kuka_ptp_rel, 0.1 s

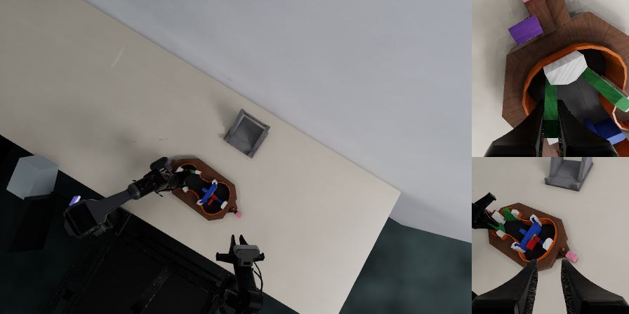R joints 6 54 -45 31 54 -26, 225 -184 245, 50 48 -72, 42 -86 -28, 24. L joints -28 101 -56 -11 43 -79, 279 128 63, 7 -15 -99, 84 -52 14, 11. Camera 399 -84 1314, 7 5 -100, 50 -86 -1

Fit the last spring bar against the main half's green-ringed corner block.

R: GRIP(24.2)
L: PTP_REL {A1 -0.57, A2 0.26, A3 -0.39, A4 1.06, A5 0.37, A6 -1.14}
L: GRIP(0.0)
